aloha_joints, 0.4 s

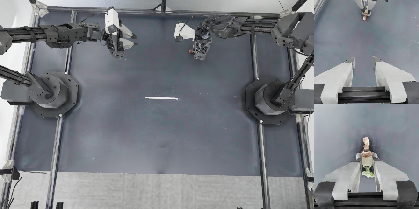R joints -38 18 21 -1 51 -29, 229 -160 20, 0 0 -100, 99 -12 0, 15. L joints 44 -7 49 -102 32 125, 198 117 141, 13 -85 -51, -99 -15 0, 27. Camera -226 18 899, 22 0 -98, 3 -100 1
[0.771, -0.115, 0.852, -1.784, 0.561, 2.182, 0.43, -0.668, 0.314, 0.360, -0.026, 0.892, -0.503, 0.24]

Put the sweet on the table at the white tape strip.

[0.771, -0.115, 0.852, -1.784, 0.561, 2.182, 0.45, -0.667, 0.304, 0.359, -0.025, 0.901, -0.501, 0.12]
